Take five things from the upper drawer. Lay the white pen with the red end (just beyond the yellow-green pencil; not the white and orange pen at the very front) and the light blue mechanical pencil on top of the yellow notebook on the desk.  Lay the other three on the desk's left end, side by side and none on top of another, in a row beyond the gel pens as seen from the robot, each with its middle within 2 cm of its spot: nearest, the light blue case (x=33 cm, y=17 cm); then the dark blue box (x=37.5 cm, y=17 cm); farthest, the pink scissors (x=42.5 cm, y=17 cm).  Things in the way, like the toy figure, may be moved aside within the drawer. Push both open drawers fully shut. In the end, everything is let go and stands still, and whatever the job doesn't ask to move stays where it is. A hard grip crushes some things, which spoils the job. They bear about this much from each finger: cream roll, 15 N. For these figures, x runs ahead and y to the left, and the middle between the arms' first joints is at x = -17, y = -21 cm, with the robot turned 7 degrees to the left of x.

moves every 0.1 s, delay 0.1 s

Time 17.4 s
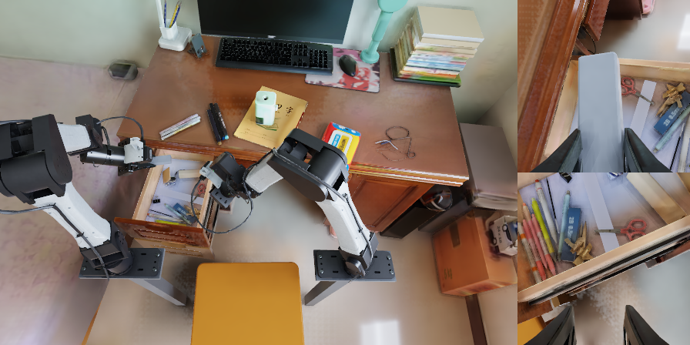C560 R463727360448582525550505586033 L419698378566569530507534406027

R465518497501490503500 L497490534500504500490
R465518497501490503500 L497492536501504500490
R466519496501490503500 L498494536501504500490
R466519496501491503500 L498496537500504499490
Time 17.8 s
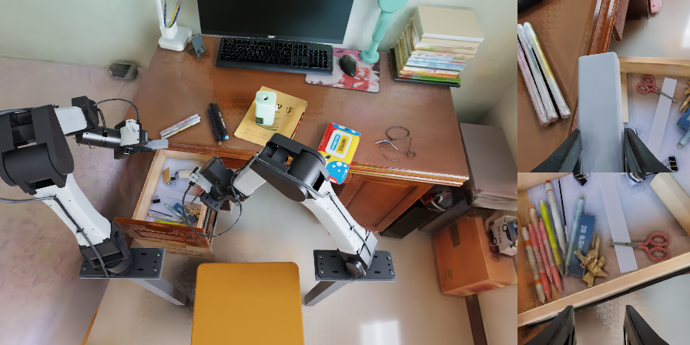C560 R454735359445581522544505590033 L417693389567569529505535406027

R467520495501491502500 L498498537500504499490
R467520495501490503500 L498500538501504499490
R467520495501490503500 L498502539501504500490
R468521495501490502500 L499504539500504500490
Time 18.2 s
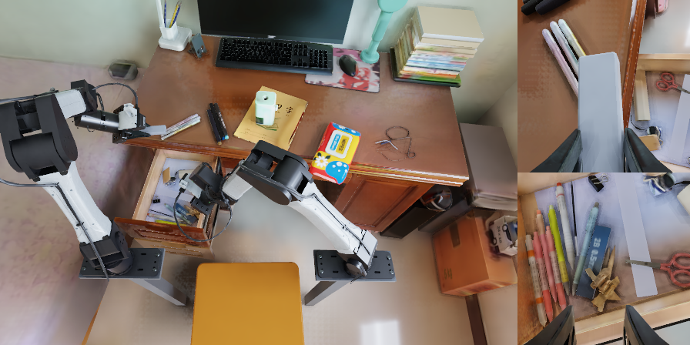C560 R445742358443580519537505593033 L414690400568568528503536407027

R468521494501490502500 L499506539500504500490
R469521493500490502500 L499509538500504500490
R470523492500490502500 L499511538500504500490
R471524493500490502500 L500512538500504500490
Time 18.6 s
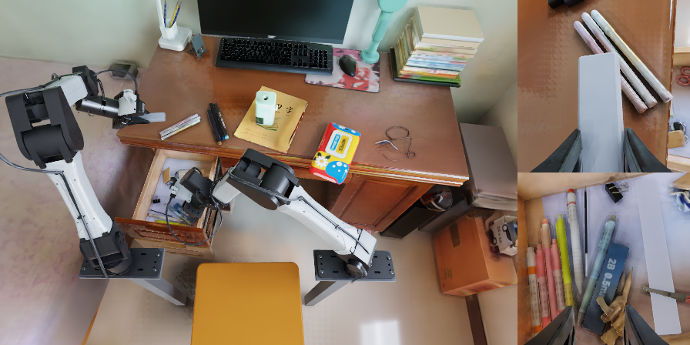C560 R435750357440579515530505595033 L412689412568568527500537407027

R471524492500490502500 L500514538500504499490
R480515493500492501500 L500516538500504499490
R488507495500494501500 L500518536500504499490
R493500497500496501500 L503517526500504500490
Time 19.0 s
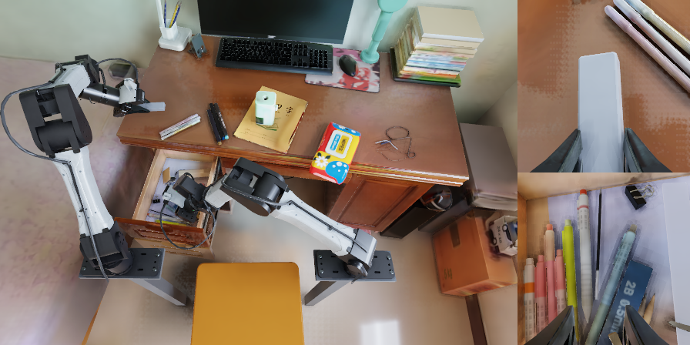C560 R430756356440579512525505597033 L410690424569568526498538407027

R493498499500497502500 L504521520500503500490
R495500498499497501500 L505523516
R496500498499497501500 L505525515
R497501498 L506526512498503499490
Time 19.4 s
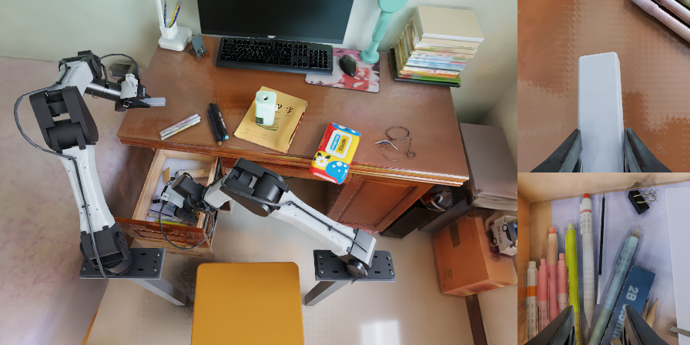C560 R428755356439578511523505597033 L409693430569567527497539408027

R499502499 L507521508498503499490
R500502500 L507520506
L507520504
L508522504
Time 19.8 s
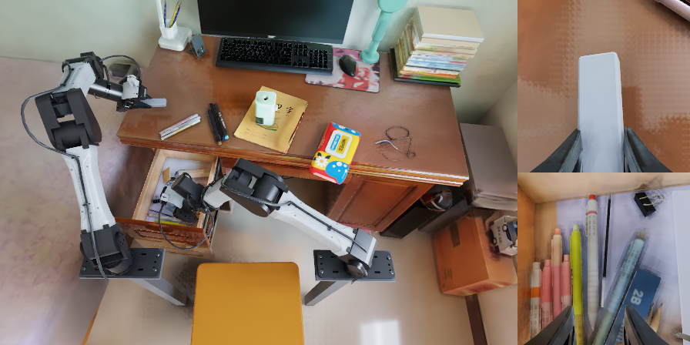C560 R428756355438578509522505597033 L409695431569567526496539408027

L508524504
L507526503
L507524504
L507521503
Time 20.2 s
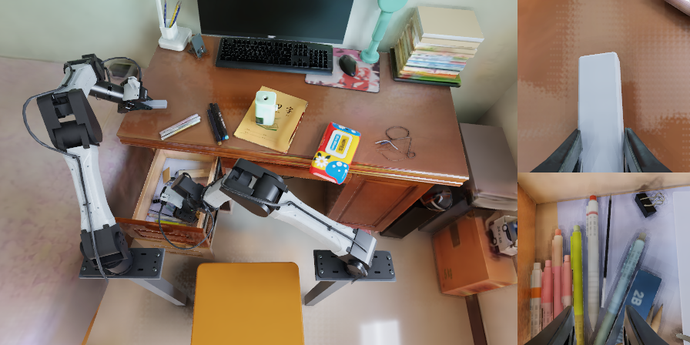C560 R428756355438578509522505598033 L409698431569568525496538408027

L507519503
L507517503
L507517503
L507517503
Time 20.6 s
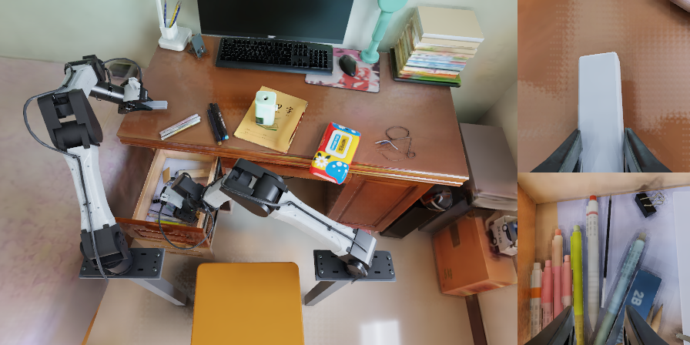C560 R428756355438578509522505598033 L409699431570567525496538408027

L507514502
L504507502
L501501503
hold
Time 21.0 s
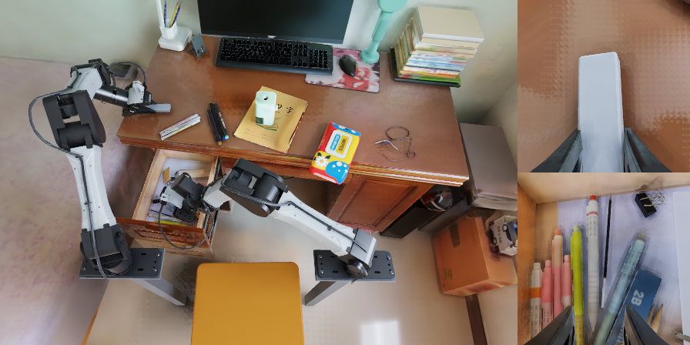C560 R428756355438578509522505598033 L411702432570567523495537407027

hold
hold
hold
R494505498500500500483 L499500500500500500514
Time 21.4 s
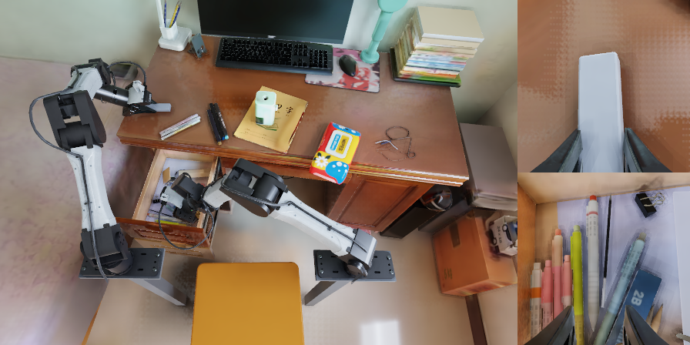C560 R428756355438578509522505598033 L411702432570567523495537407027

R487509495500500500483 L500499500500500500513
R484513495500500500492 L500499499500500501510
R483515494 L499500498
R482514495 L499491501502499501500
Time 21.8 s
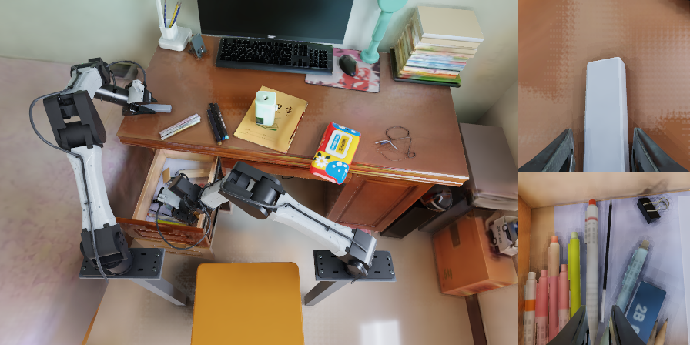C560 R423760355438578509520505598016 L411702432571567524495538408038

R481513497 L498481505504499502500
R484512499 L498470503505500502500
R487512499 L499462501505500502500
R492509499 L499461501505500502500
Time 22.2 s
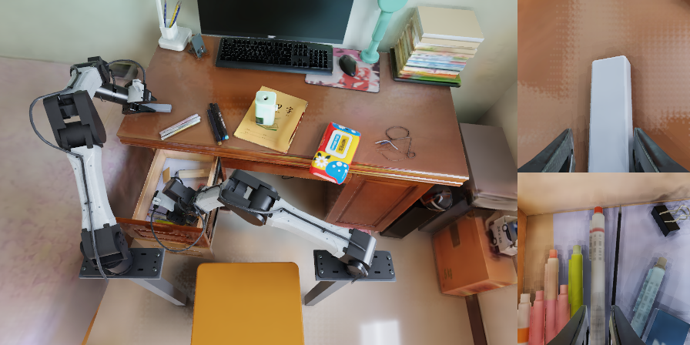C560 R418765355438578508520506598016 L411700434570567525495540409038

R495508499 L499458499505499502500
R497506498 L500456498505499502500
R497505498 L500457497504500502500
R497505498 L500462495503500502500
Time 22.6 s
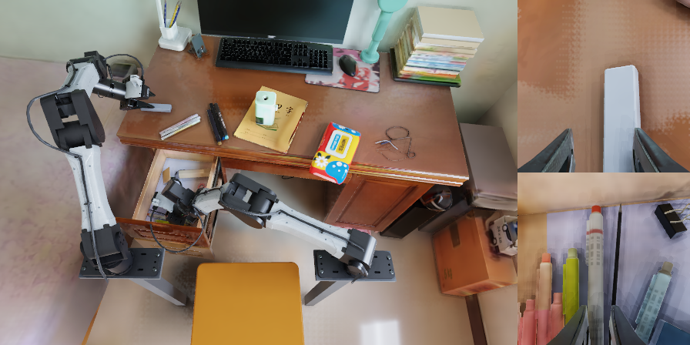C560 R417767356438578508520506598016 L411694433570566526494542409038

R497505498 L500467496503500502500
R498504497 L500470497504499502500
R498505497 L500471498504499502500
R498507497 L500474497503500502500
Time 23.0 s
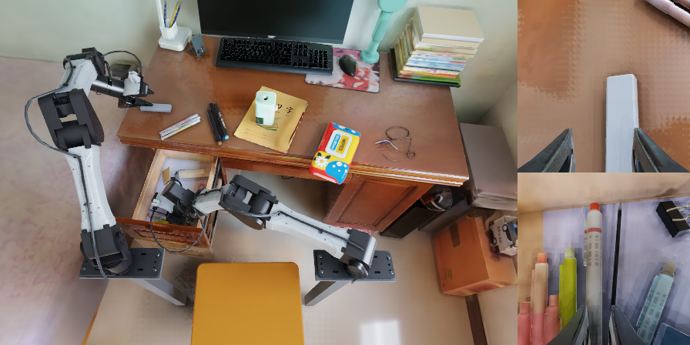C560 R417768356438578508520506598016 L411691433570566527494542410038

R498509498 L500479496
R499510497 L500482497
R499506497 L500482498
R502507496 L500483498
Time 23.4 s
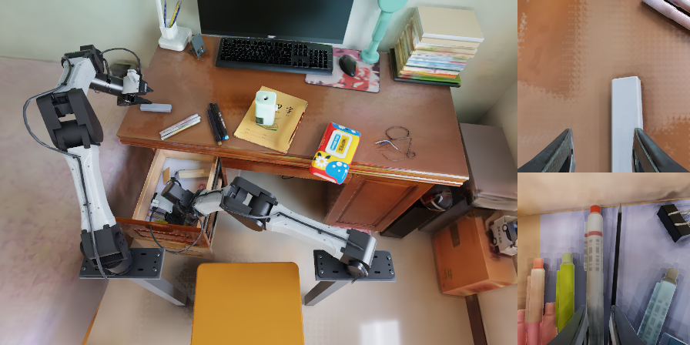C560 R416769356437577509520505598016 L411689433570566527494543410038

R502506496 L500487498
R502506496 L500494498
R502506496
R502506496 L500504498
